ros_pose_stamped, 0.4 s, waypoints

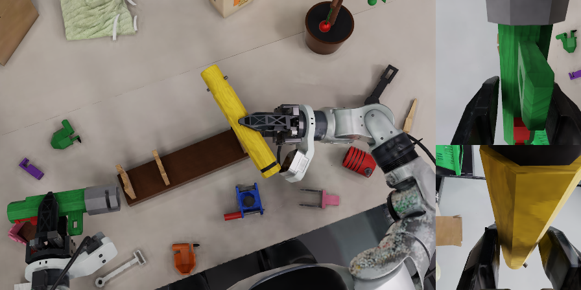R 295 -53 232, 24 94 25, -20 -21 96, 30. L 268 253 216, 94 -15 -30, -29 7 -96, 30. Camera 66 65 940, 28 -10 -96, -33 -94 0
right_pose: {position: {x: 0.2947, y: -0.0530, z: 0.2323}, orientation: {x: 0.034, y: 0.609, z: 0.776, w: 0.158}}
right_gripper: {position: 0.0298}
left_pose: {position: {x: 0.2675, y: 0.2526, z: 0.2158}, orientation: {x: -0.515, y: 0.618, z: -0.448, w: 0.389}}
left_gripper: {position: 0.0300}

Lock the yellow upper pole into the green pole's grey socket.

right_pose: {position: {x: 0.2871, y: -0.0439, z: 0.2427}, orientation: {x: -0.107, y: 0.673, z: 0.707, w: 0.188}}
right_gripper: {position: 0.0000}
left_pose: {position: {x: 0.2676, y: 0.2525, z: 0.2157}, orientation: {x: -0.515, y: 0.618, z: -0.448, w: 0.389}}
left_gripper: {position: 0.0000}
